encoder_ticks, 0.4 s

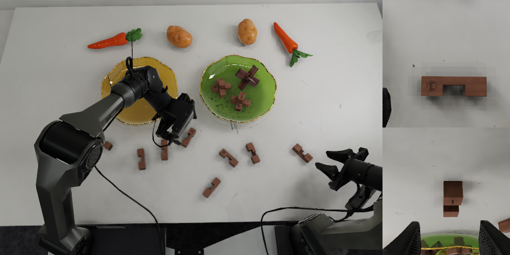R joints -65 94 -31 49 59 38, 201 -385 62, 50 46 -74, -67 74 1, 43. L joints -27 121 -86 -35 66 112, 308 15 59, -25 -43 -87, -86 52 -1, 88. Camera 0 0 850, 37 -1 -93, -2 -100 0
1311,3119,1695,2601,2721,2475,43,1744,3426,1074,1655,2798,3318,88

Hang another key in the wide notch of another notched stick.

1289,3143,1715,2631,2716,2414,43,1744,3426,1074,1655,2798,3318,88
